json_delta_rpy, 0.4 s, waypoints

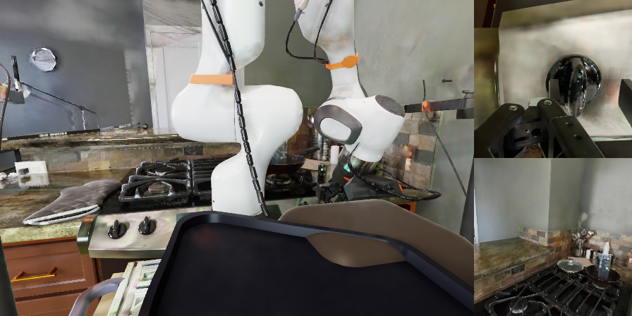R 151 -312 1, 51 4 -86, -2 100 4, 48. Camera -488 90 295, 96 -18 -20, -18 -98 -2

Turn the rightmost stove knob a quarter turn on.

{"arm": {"position": {"x": 1.1, "y": -8.7, "z": 0.8}, "rotation": {"roll": -0.1, "pitch": -0.3, "yaw": 0.2}, "grip": 0.00}}
